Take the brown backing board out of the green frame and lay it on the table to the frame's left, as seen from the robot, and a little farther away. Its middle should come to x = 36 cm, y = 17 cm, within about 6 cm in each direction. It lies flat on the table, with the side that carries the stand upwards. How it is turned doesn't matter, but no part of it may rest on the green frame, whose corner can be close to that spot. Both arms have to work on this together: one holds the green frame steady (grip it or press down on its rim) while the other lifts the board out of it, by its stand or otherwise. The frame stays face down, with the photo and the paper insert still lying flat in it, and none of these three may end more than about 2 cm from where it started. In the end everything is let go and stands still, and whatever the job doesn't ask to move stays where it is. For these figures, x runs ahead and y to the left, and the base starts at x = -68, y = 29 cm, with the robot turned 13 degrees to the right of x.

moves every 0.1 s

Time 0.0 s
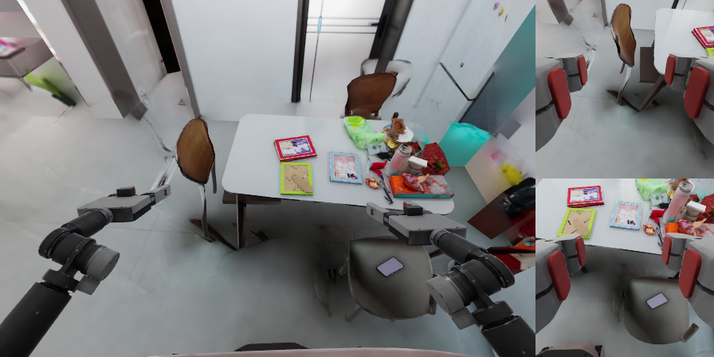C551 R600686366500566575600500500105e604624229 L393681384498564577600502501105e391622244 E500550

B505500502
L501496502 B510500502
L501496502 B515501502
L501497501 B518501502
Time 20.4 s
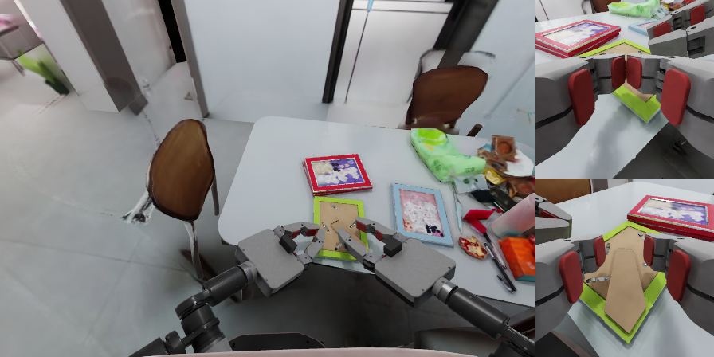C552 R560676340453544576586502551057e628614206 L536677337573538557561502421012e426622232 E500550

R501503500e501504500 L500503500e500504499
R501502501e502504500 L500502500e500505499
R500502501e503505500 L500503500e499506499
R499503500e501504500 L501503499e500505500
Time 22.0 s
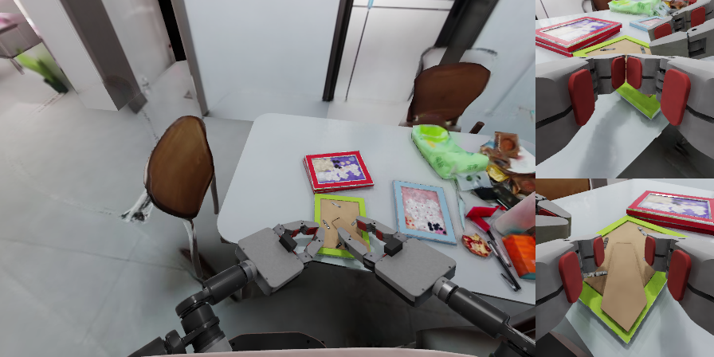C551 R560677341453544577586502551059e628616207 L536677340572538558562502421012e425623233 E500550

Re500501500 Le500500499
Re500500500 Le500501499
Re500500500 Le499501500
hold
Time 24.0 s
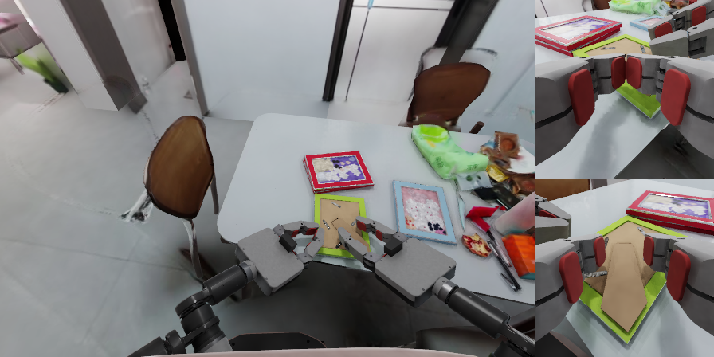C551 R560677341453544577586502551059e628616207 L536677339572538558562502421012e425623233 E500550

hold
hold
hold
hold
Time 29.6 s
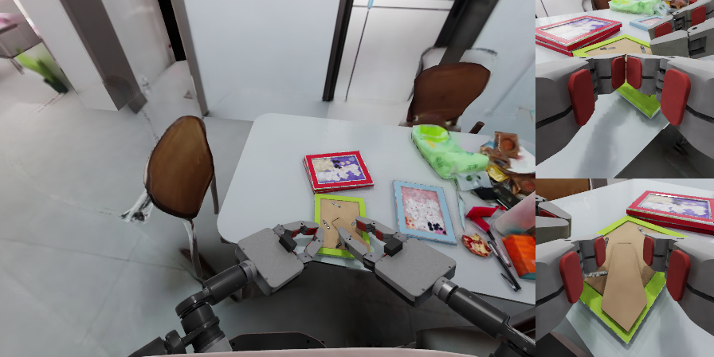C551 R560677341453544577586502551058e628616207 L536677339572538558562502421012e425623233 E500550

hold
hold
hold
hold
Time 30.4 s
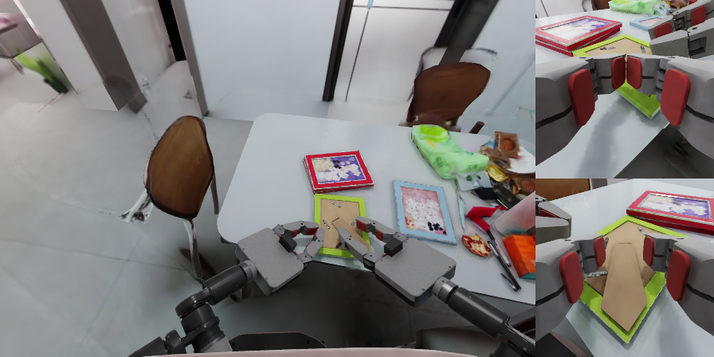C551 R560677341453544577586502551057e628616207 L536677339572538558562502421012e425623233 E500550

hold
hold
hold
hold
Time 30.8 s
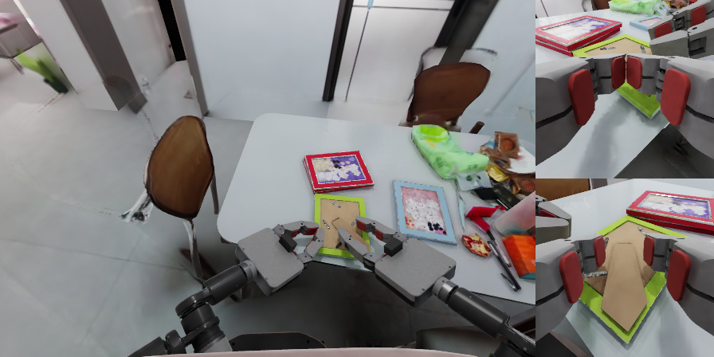C551 R560677341453544577586502551057e628616207 L536677339572538558562502421012e425623233 E500550

hold
hold
hold
hold
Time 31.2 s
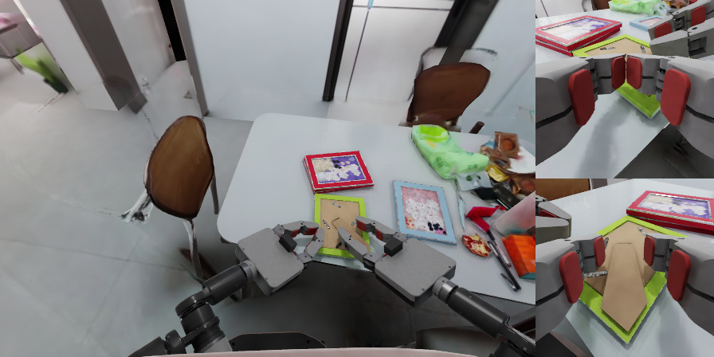C551 R560677341453544577586502551057e628616207 L536677339572538558562502421012e425623233 E500550

hold
hold
hold
hold
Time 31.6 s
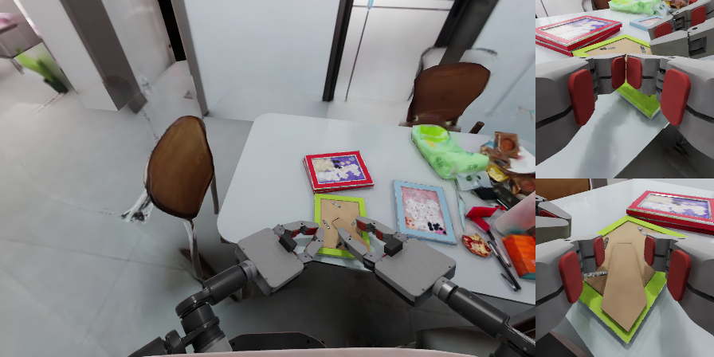C551 R560677341453544577586502551058e628616207 L536677339572538558562502421012e425623233 E500550

hold
hold
hold
hold
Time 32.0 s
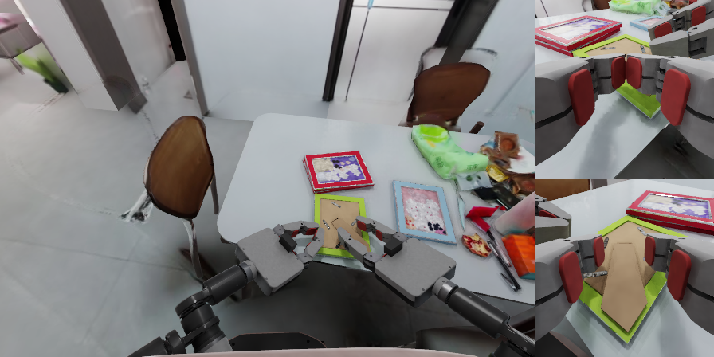C551 R560677341453544577586502551059e628616207 L536677339572538558562502421012e425623233 E500550

hold
hold
hold
hold
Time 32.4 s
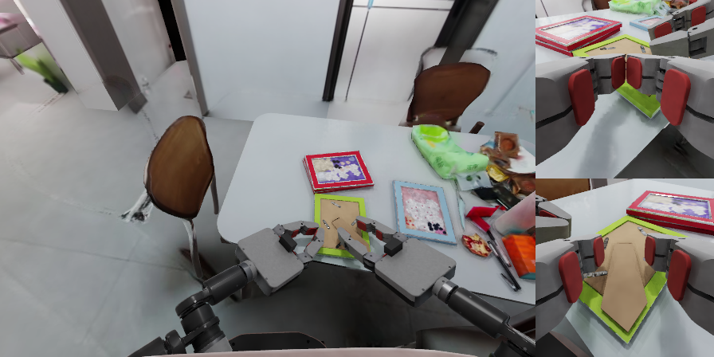C551 R560677341453544577586502551059e628616207 L536677339572538558562502421012e425623233 E500550

hold
hold
hold
hold
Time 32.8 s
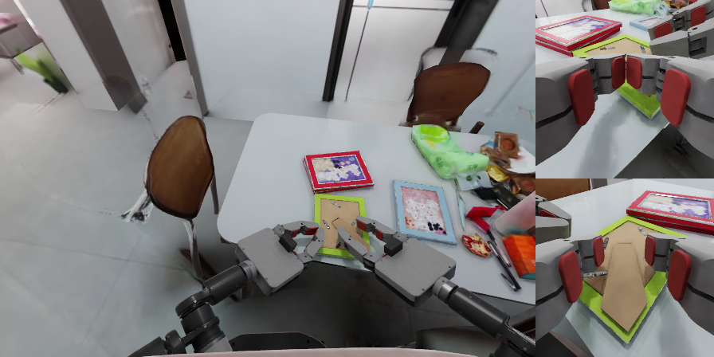C551 R560677341453544577586502551060e628616207 L536677339572538558562502421012e425623233 E500550

hold
hold
hold
hold
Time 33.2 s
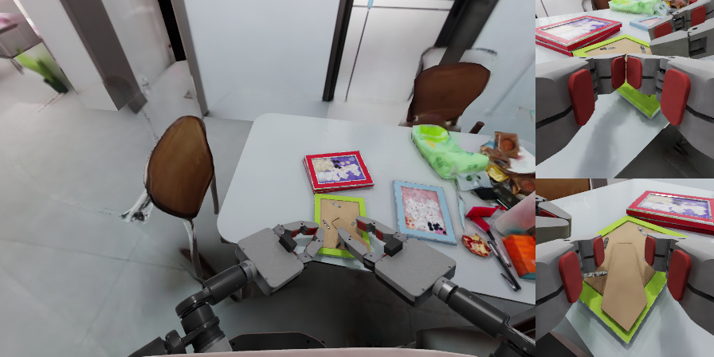C551 R560677341453544577586502551060e628616207 L536677339572538558562502421012e425623233 E500550

hold
hold
hold
hold
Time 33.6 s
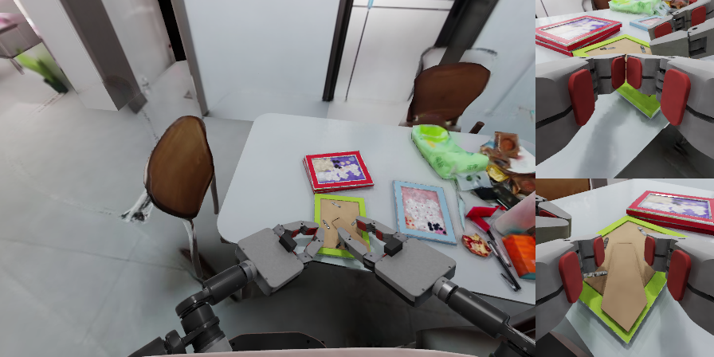C551 R560677341453544577586502551060e628616207 L536677339572538558562502421012e425623233 E500550

hold
hold
hold
hold
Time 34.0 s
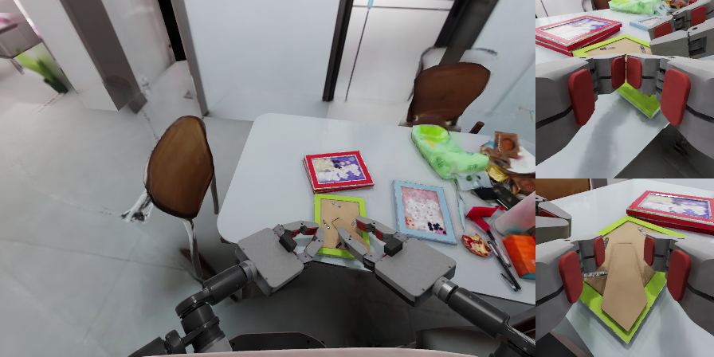C551 R560677341453544577586502551059e628616207 L536677339572538558562502421012e425623233 E500550

hold
hold
hold
hold
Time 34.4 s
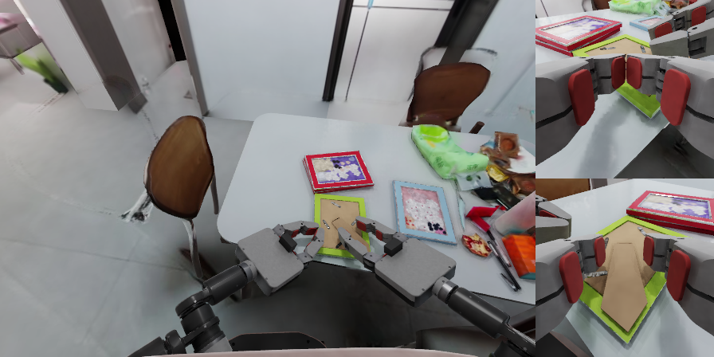C551 R560677341453544577586502551059e628616207 L536677339572538558562502421012e425623233 E500550

hold
hold
hold
hold
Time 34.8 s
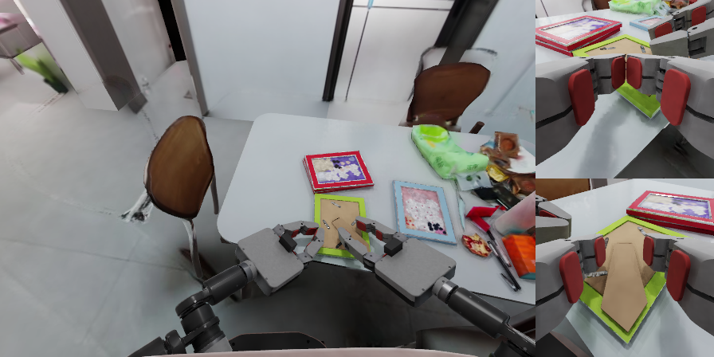C551 R560677341453544577586502551058e628616207 L536677339572538558562502421012e425623233 E500550

hold
hold
hold
hold
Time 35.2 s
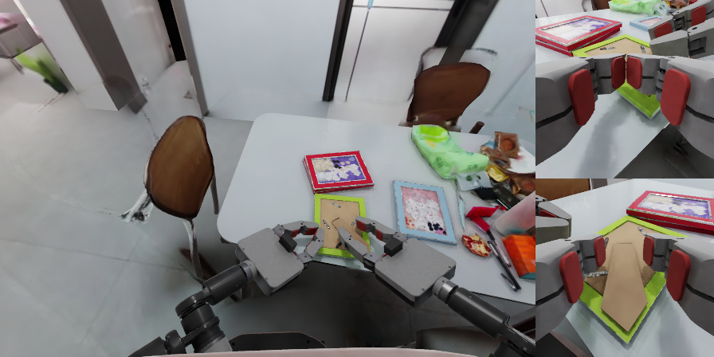C551 R560677341453544577586502551057e628616207 L536677339572538558562502421012e425623233 E500550

hold
hold
hold
hold
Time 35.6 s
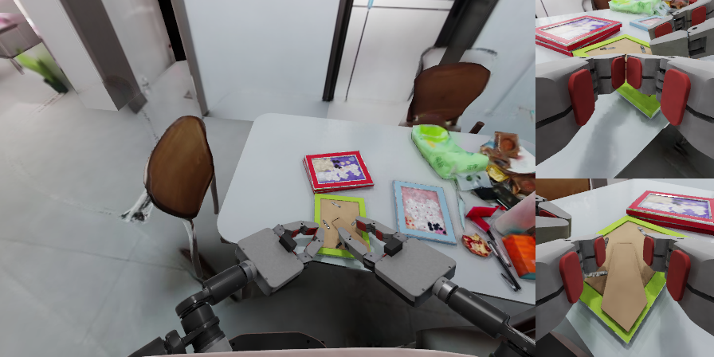C551 R560677341453544577586502551057e628616207 L536677339572538558562502421012e425623233 E500550

hold
hold
hold
hold
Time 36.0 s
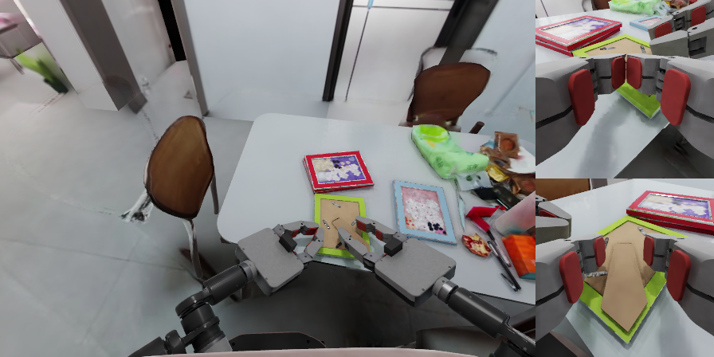C551 R560677341453544577586502551057e628616207 L536677339572538558562502421012e425623233 E500550

hold
L500501500
R500502500 L499501501
R500503500 L499502501
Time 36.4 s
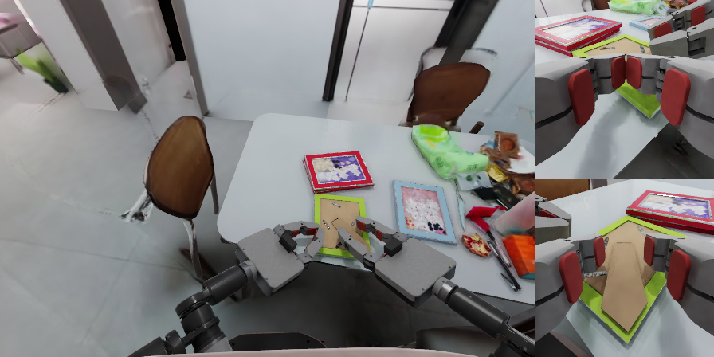C551 R560678341453544577586503551057e628616207 L536678339573538557561502421012e425623233 E500550

R501503499 L499502501
R501502499 L499502501
R500502500 L499501502
R500503500 L499501502
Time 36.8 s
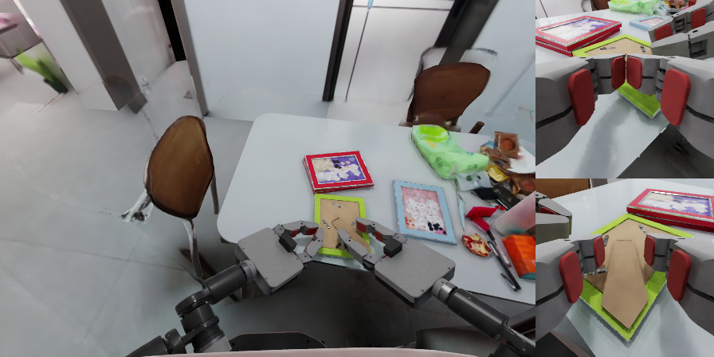C551 R560679341453544576586503551058e627616207 L536678340573538557561502421012e425623234 E500550

R501503500 L499501501
L499502501
L499502502
L499502502
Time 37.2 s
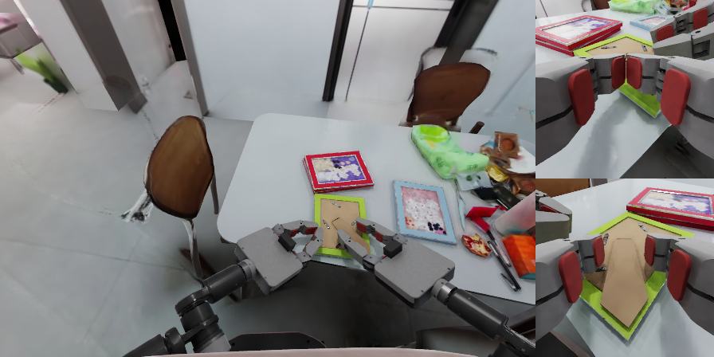C551 R560679341453544576586503551059e627616207 L535678340573538557561502421012e425623235 E500550

L500502501
L499502501
L499502502
L499502502
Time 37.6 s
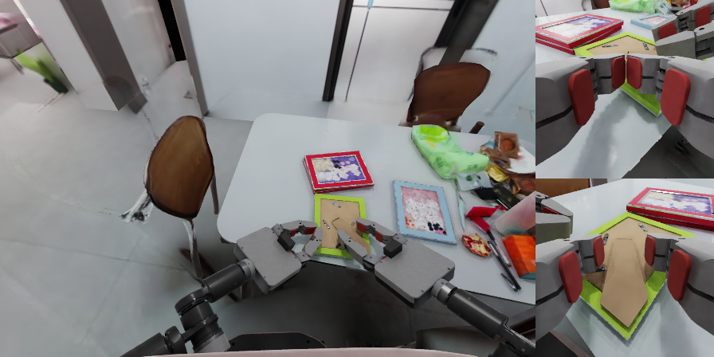C551 R560679341453544576586503551059e627616207 L535679341573538557561502421012e425623235 E500550

L499502501
L500502500
L500503500
L500503500
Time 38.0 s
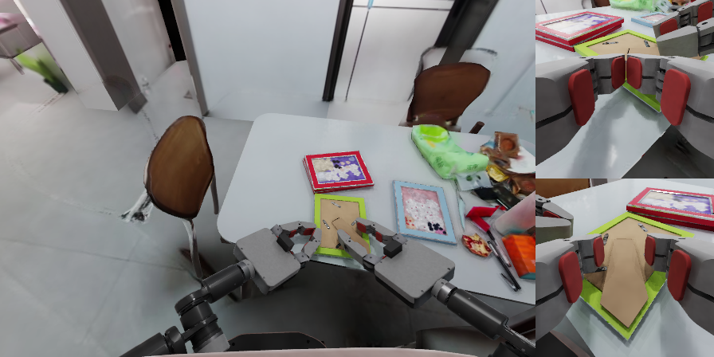C551 R560679341453544576586502551060e627616207 L534681341573538557561502421012e425623235 E500550

L500502501
L500502501
L500503500
L500503500
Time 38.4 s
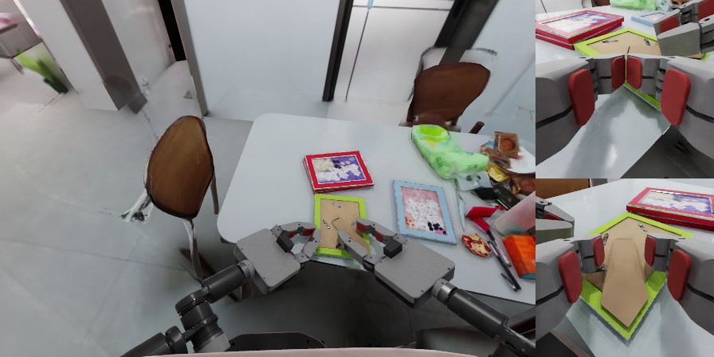C551 R560679341453544576586502551060e627616207 L534682341573538557561502421012e425623235 E500550

L500503500
hold
L500501500
L500502500
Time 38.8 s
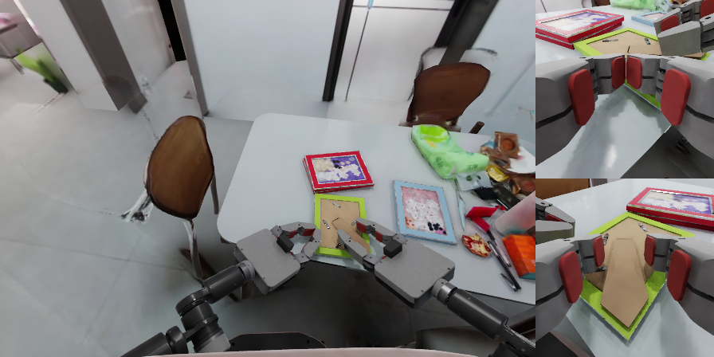C551 R560679341453544576586502551060e627616207 L534682341573538557561502421012e426623236 E500550

hold
L500500500
hold
hold
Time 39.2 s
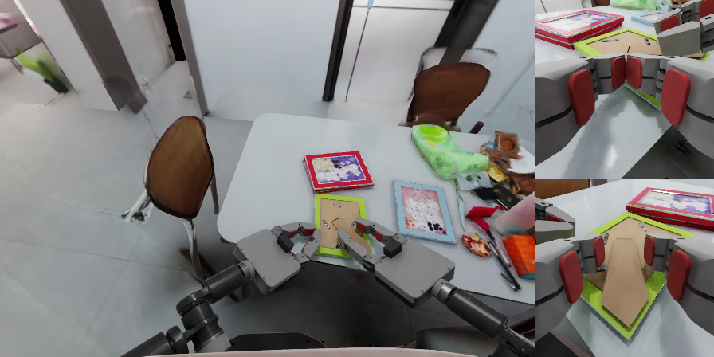C551 R560679341453544576586502551059e627616207 L534682341573538557561502421012e426622236 E500550

hold
hold
hold
hold
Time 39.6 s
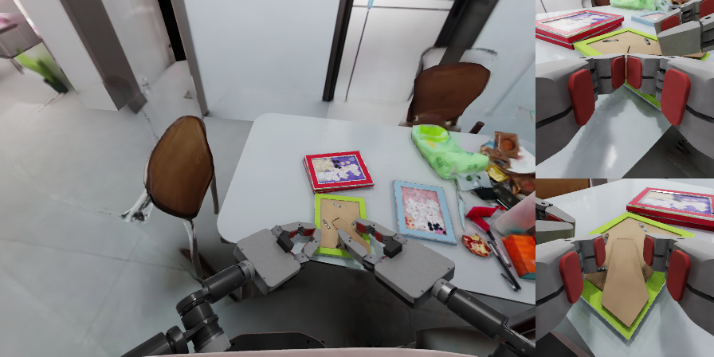C551 R560679341453544576586502551059e627616207 L534682341573538557561502421012e426622236 E500550

hold
hold
hold
hold
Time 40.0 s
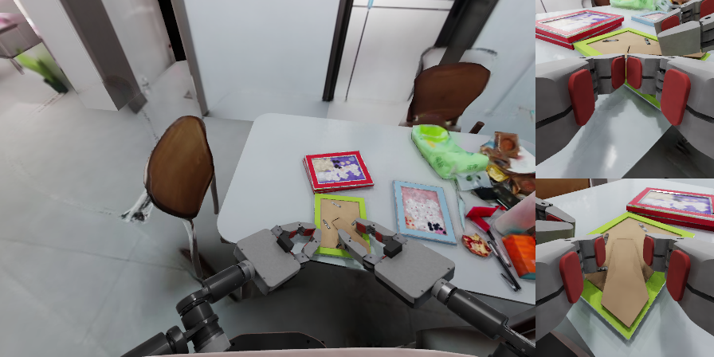C551 R560679341453544576586502551057e627616207 L534682341573538557561502421012e426622236 E500550

hold
hold
hold
hold
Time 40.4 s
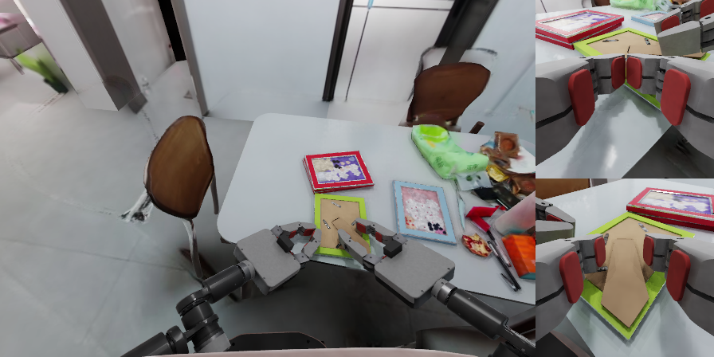C551 R560679341453544577586502551058e627616207 L534682341573538557561502421012e426622236 E500550

hold
hold
hold
hold
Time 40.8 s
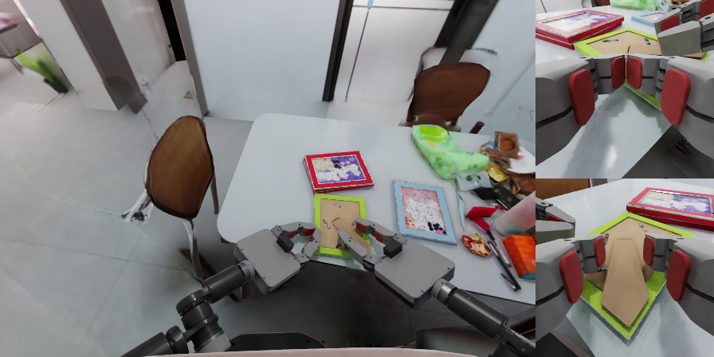C551 R560679341453544577586502551057e627616207 L534682341573538557561502421012e426622236 E500550

R500501500
R500502500
R501503500
R500503501
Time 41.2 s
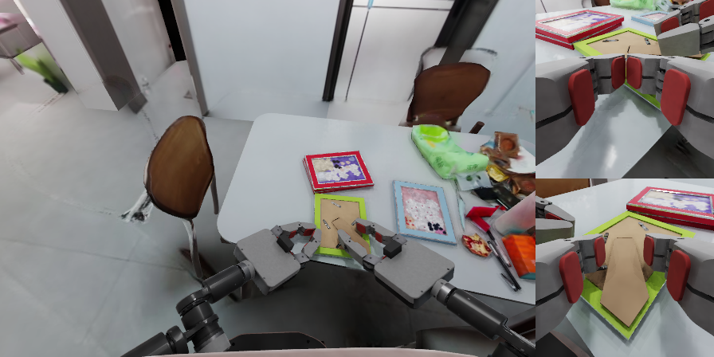C551 R560680341453544576586502551057e626616207 L534682341573538557561502421012e426622236 E500550

R500503501
R501502500
R500503500
R500502500
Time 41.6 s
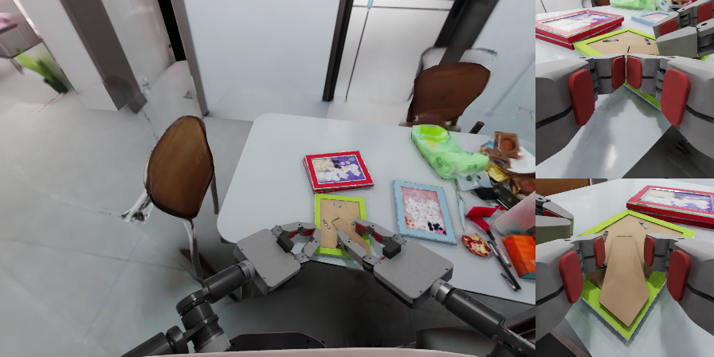C551 R560681341453544576586502552057e626617207 L534682341573538557561502421012e426622236 E500550

R500502500
R500503500
hold
R500502500
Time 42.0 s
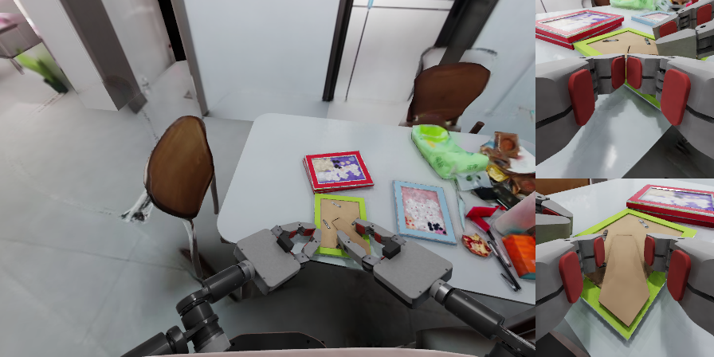C551 R560682341453544576586502552058e625617207 L534682341573538557561502421012e426622236 E500550

R500502500
hold
R501502500
R500503500
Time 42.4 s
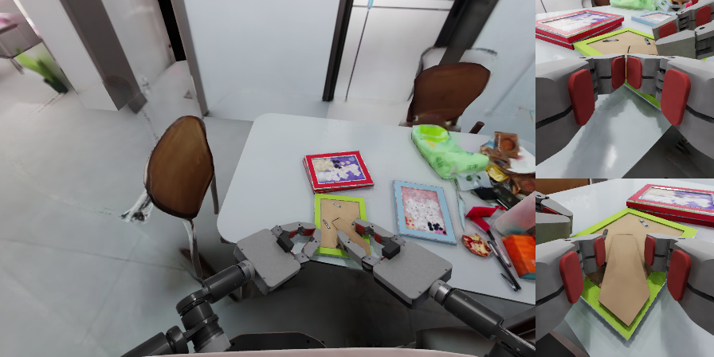C551 R560682341453544577586502552059e625617207 L534682341573538557561502421012e426622236 E500550

hold
R500500500
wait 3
R500501500500500500493 L500502500
R500502499500500500493 L499503500
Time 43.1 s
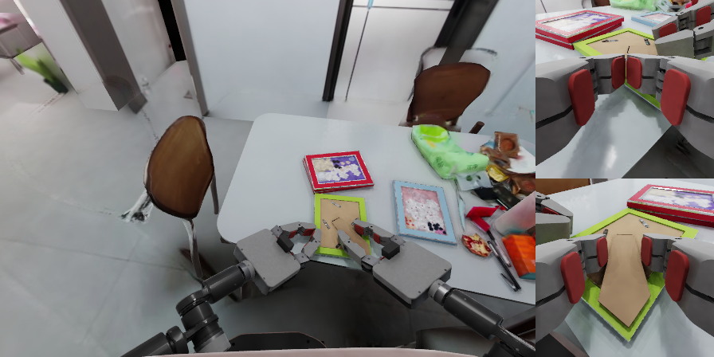C551 R560682341453544577586502552050e624617207 L534682341573537557561502421012e426622236 E500550

R500501500500500500493 L499502500
R500501500500500500495 L499503499
R500501501500500500496 L500503499
R499501502500500500495 L500503500
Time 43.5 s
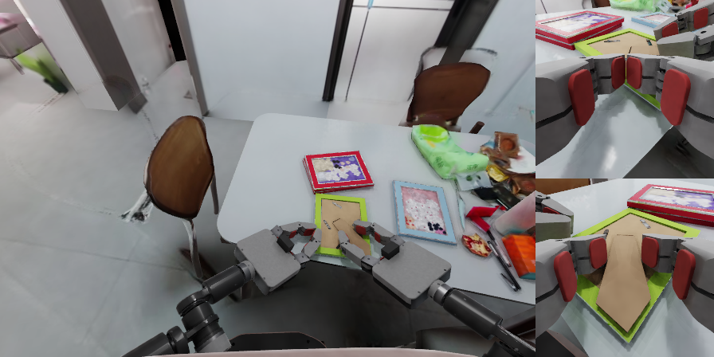C551 R560682341453544577586502552036e624617207 L535682341573537558561502421012e427622236 E500550

R498502503
R498501503500500500495
R498501503500500500492
R498502504
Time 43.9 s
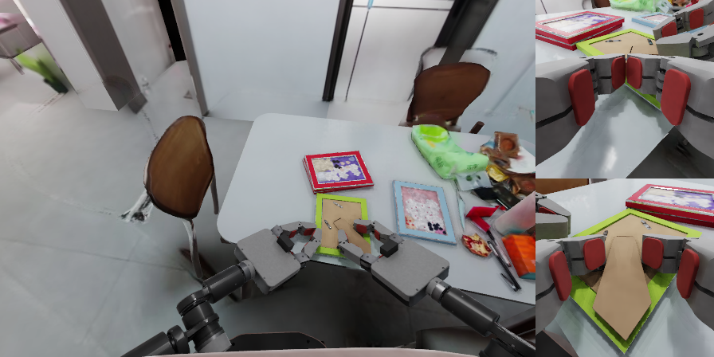C551 R560683343453544577586502551024e624618208 L535682342573537558561502421012e427622236 E500550

R499501503
R498501502500500500496
R498501503500500500495
R499501502
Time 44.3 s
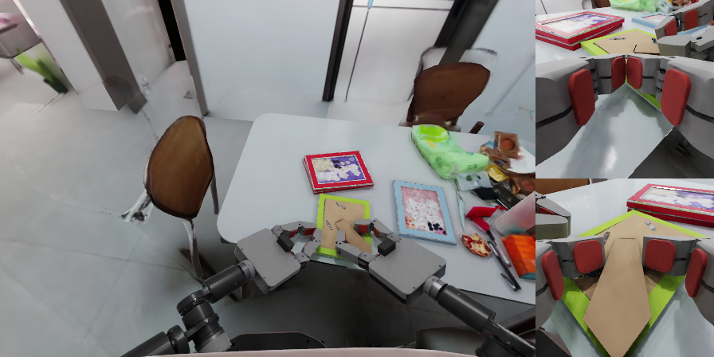C551 R558683344453544577586502552014e623619210 L535682342573537558561502421012e427622236 E500550

R499501502
R498501503500500500494
R499501502
R499500502
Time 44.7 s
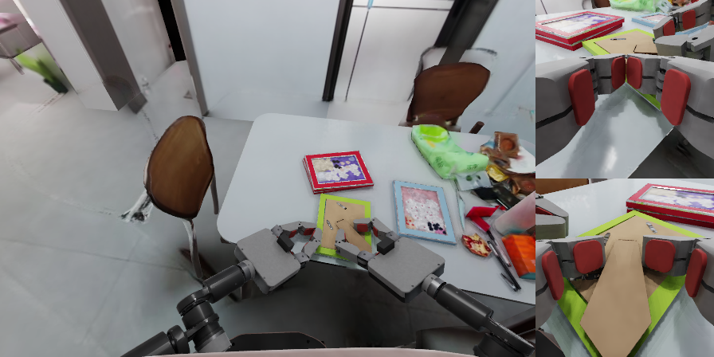C551 R558683345453544577586502552013e623619211 L535682342573537558561502421012e427622236 E500550

R499500502
R499500502
R499501502
R499501502
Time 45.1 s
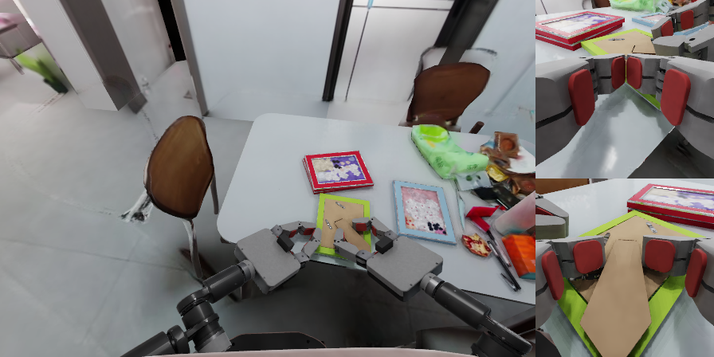C551 R558683345453544577585502552013e623619211 L535682342573537558561502421012e427622236 E500550

R499500502500500500493
R499500502500500500493
R498500502500500500493
hold
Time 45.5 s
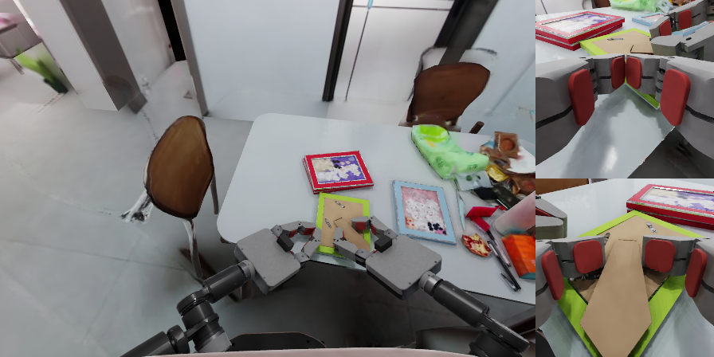C551 R557683346453544577586501552013e623620212 L535682342573537558561502421012e427622236 E500550

R499500501
R499500502
hold
hold
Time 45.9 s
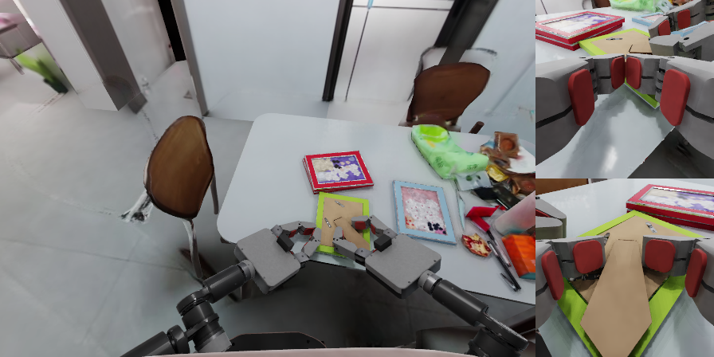C551 R557683347453544577586501552013e623620213 L535682342573537558561502421012e427622236 E500550

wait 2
R500499500
R500497500
R500494500
R500492500
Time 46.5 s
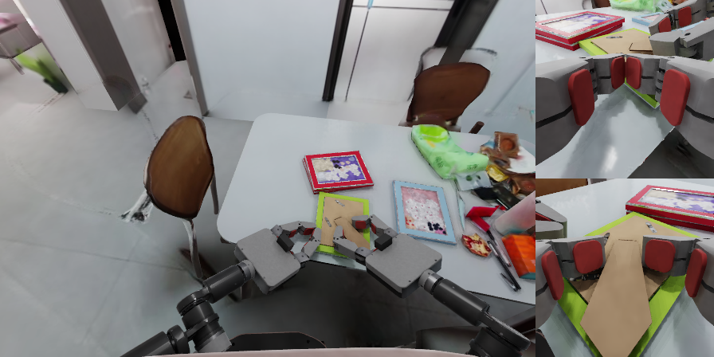C551 R557682347453544577586502551013e624619213 L535682342573537558561502421012e427622236 E500550

R502489499
R503487499
R503483499
R503479499
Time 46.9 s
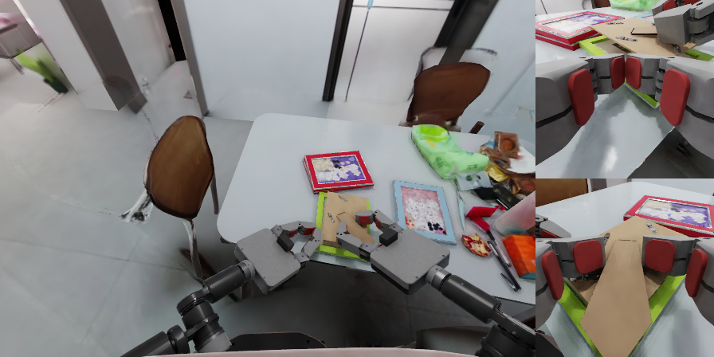C551 R559674347453544577586502551013e630617213 L535682342573537558561502421012e427622236 E500550

R501480499
R499482499
R499490499
R499498499
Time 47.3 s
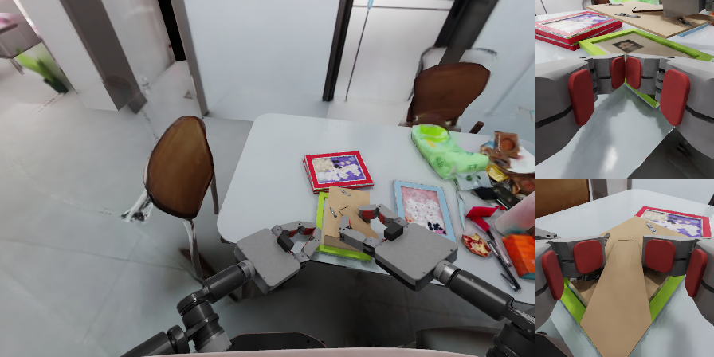C552 R559668347453543577586501551013e635615215 L535682342573537558561502421012e427622236 E500550

hold
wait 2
R498500501 L500496500
R495500502 L500492500
R491499504 L492492494
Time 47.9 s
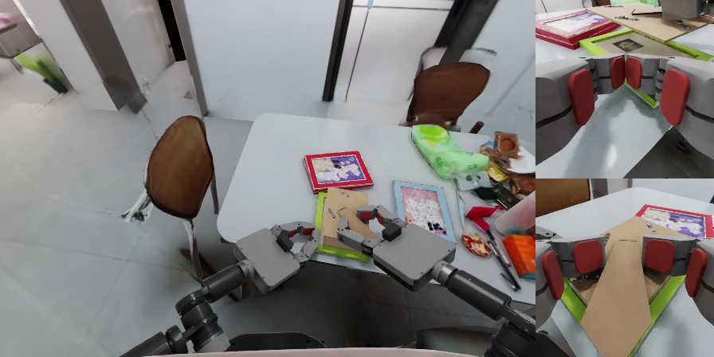C552 R557668347453544577586502551013e635615216 L533681341572538558562502421012e424623235 E500550

R489499505500499500493 L485494488
R485499506500498500493 L475494479500502500511
R483500507500498500493 L468492473500502500511
R479500509500497500493 L467493470501502500516
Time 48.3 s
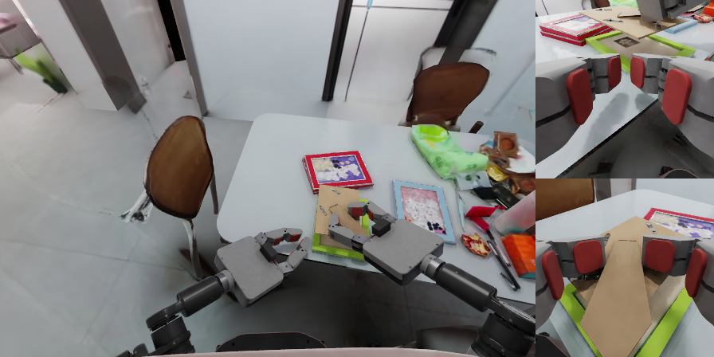C552 R550668350451544575584501554013e633617221 L522678332573537557560503420027e408627228 E500550

R477501510 L466494471500502500517
R474501511501497500493 L466493471500502501518
R470501512501496501493 L466492472500502501519
R468501514500496500493 L466493472500502500517
